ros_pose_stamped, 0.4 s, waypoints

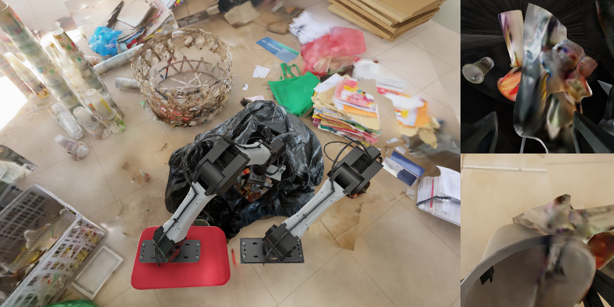R 368 -603 94, 34 -30 -89, -80 -59 -11, 77. L 319 -148 165, 13 4 -99, -97 19 -12, 69. Camera -110 -32 1089, 51 0 -86, -1 -100 0
right_pose: {position: {x: 0.3681, y: -0.6030, z: 0.0941}, orientation: {x: 0.861, y: -0.451, z: 0.227, w: 0.057}}
right_gripper: {position: 0.0772}
left_pose: {position: {x: 0.3188, y: -0.1475, z: 0.1647}, orientation: {x: -0.637, y: 0.768, z: -0.025, w: 0.065}}
left_gripper: {position: 0.0685}

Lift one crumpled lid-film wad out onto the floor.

right_pose: {position: {x: 0.3689, y: -0.6091, z: 0.0939}, orientation: {x: 0.857, y: -0.454, z: 0.237, w: 0.060}}
right_gripper: {position: 0.0719}
left_pose: {position: {x: 0.3218, y: -0.1502, z: 0.1583}, orientation: {x: -0.636, y: 0.768, z: -0.028, w: 0.067}}
left_gripper: {position: 0.0678}
